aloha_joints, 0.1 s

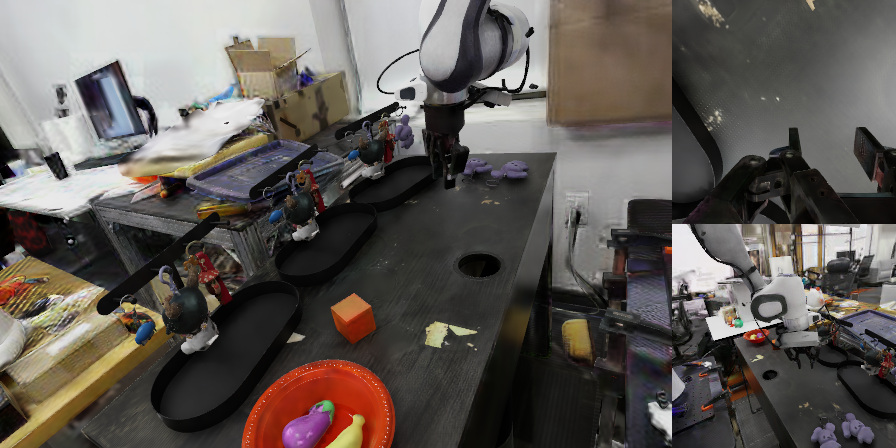R joints -21 20 -1 -135 1 163 -70, 508 -201 96, 12 -5 -99, -71 69 -12, 45. Camera 243 539 449, 54 -70 -46, -84 -50 -22
[-0.359, 0.347, -0.016, -2.350, 0.025, 2.838, -1.223, 0.51]

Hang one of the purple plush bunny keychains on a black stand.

[-0.434, 0.401, -0.012, -2.284, 0.017, 2.779, -1.362, 0.51]
